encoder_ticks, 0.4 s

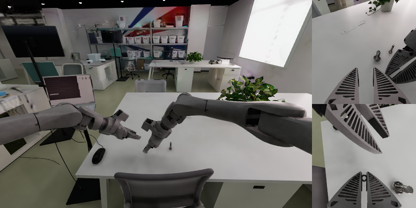R joints 26 -24 -88 -83 64 -55 16, 576 92 56, 18 45 -88, 93 -38 0, 13. L joints -17 68 80 -103 -67 34 -16, 636 148 114, 48 -53 -70, -74 -67 -1, 43. Base. Camera 43 25 630, 89 0 -45, 0 -100 0
2347,1770,1045,1105,2776,1426,2227,13,1857,2824,2955,877,1283,2434,1868,43,0,0,2048

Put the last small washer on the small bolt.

2275,1522,1102,947,2731,1552,2271,10,1911,2710,2906,894,1277,2479,1957,44,0,0,2048
